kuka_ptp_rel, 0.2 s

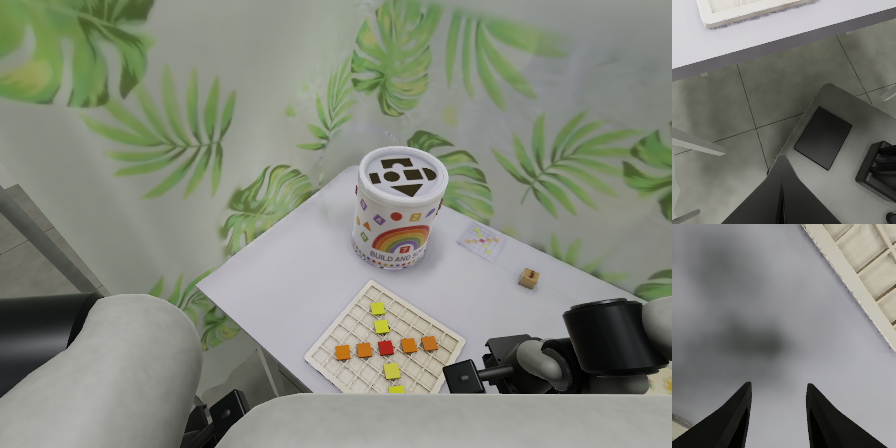R joints -73 64 -118 -128 9 43 -21, 232 -195 75, 0 1 -100, 99 13 0, 34. L joints 15 105 -57 -133 13 -17 8, 185 189 26, 38 -60 -71, -84 -54 0, 0. Torso joints 640. Base. Camera 66 58 619, 69 0 -72, 0 -100 0

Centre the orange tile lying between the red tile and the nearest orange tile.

R: PTP_REL {A1 0.25, A2 1.95, A3 -0.19, A4 0.07, A5 -2.85, A6 -0.89, A7 -1.32}
R: GRIP(34.7)
